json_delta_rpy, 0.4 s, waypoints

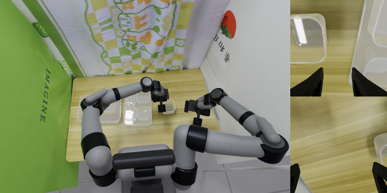R 267 -310 164, 0 0 -100, 28 96 0, 89. L 374 -116 127, 0 -1 -100, 0 100 -1, 35. Camera -36 -10 1126, 41 -2 -91, -8 -100 -2

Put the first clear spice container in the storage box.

{"right": {"position": {"x": 0.2, "y": 0.2, "z": 0.1}}, "left": {"position": {"x": -15.6, "y": -30.7, "z": 2.9}, "rotation": {"roll": 0.1, "pitch": 0.1, "yaw": 1.4}, "grip": 0.40}}
